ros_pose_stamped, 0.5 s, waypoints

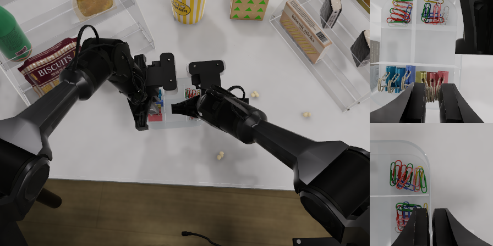R 363 -32 44, 42 4 -91, 11 -99 1, 2. L 347 88 81, 3 -30 -95, -99 -10 0, 11. Camera 7 6 850, 36 1 -93, 4 -100 0
right_pose: {position: {x: 0.3628, y: -0.0317, z: 0.0438}, orientation: {x: -0.975, y: -0.057, z: -0.215, w: 0.010}}
right_gripper: {position: 0.0023}
left_pose: {position: {x: 0.3474, y: 0.0878, z: 0.0806}, orientation: {x: 0.733, y: -0.663, z: 0.112, w: 0.100}}
left_gripper: {position: 0.0107}

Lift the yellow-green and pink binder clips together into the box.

right_pose: {position: {x: 0.3629, y: -0.0317, z: 0.0438}, orientation: {x: -0.975, y: -0.057, z: -0.216, w: 0.010}}
right_gripper: {position: 0.0003}
left_pose: {position: {x: 0.3463, y: 0.0852, z: 0.0627}, orientation: {x: 0.734, y: -0.662, z: 0.114, w: 0.101}}
left_gripper: {position: 0.0069}
